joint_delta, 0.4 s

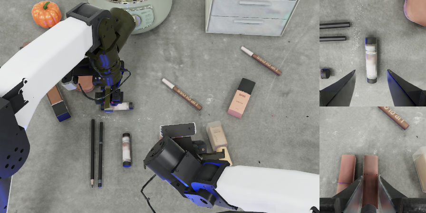R joints 56 97 46 -9 32 41, 281 -59 31, 65 4 -76, 8 -100 2, 19. L joints -27 131 117 -75 -1 -118, 402 95 60, -1 0 -100, 100 2 -1, 41. Camera 21 -10 703, 48 0 -88, -1 -100 0

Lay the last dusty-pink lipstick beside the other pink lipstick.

R501515481545514508481 L500500500500500500501
